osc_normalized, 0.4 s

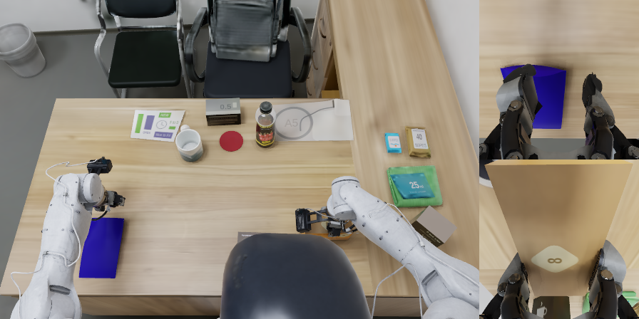R 428 -233 62, 1 0 -100, 100 1 1, 68. L 492 471 99, 22 -2 -98, 3 -100 3, 50. Camera 67 32 1214, 46 2 -89, 1 -100 -2

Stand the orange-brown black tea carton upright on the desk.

[-0.002, 0.005, -0.004, 0.008, 0.003, -0.006, 0.54, 0.048, 0.137, -0.082, 0.119, 0.042, -0.043, 0.17]
